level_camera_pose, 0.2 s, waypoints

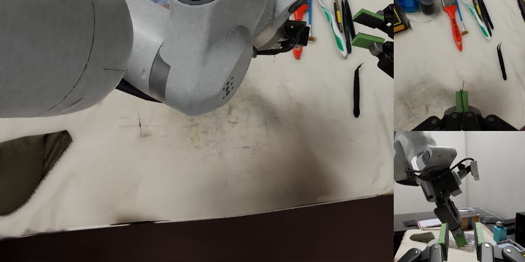R 257 595 420, -95 -27 16, 17 0 99, 35. L 139 660 438, 37 86 35, 91 -27 -31, 0. Camera 841, 2 92 39, 100 -2 0
R564649355405473516517500599035 L535665359537586535591473469000

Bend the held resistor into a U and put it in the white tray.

R564649355405472516517499599035 L548651358540585536591468474000
